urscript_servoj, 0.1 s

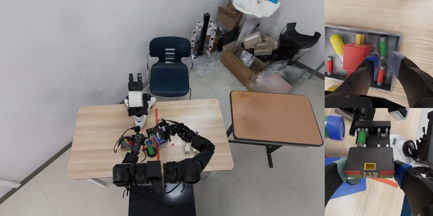R joints 50 34 -68 79 -14 33 24, 342 3 174, 24 75 -61, 72 28 63, 54. L joints -21 -8 25 66 -10 32 55, 345 160 40, 40 23 -89, 17 -97 -17, 15. Camera -182 -38 1380, 51 0 -86, -4 -100 -2
servoj([0.8659, 0.6020, -1.1954, 1.3816, -0.2488, 0.5734, 0.4118]) # right
rq_move(117) # right
servoj([-0.3624, -0.1366, 0.4421, 1.1580, -0.1730, 0.5581, 0.9590]) # left
rq_move(217) # left

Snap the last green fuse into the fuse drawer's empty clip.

rq_move(223) # right
servoj([-0.3659, -0.1350, 0.4380, 1.1412, -0.1742, 0.5471, 0.9576]) # left
rq_move(219) # left
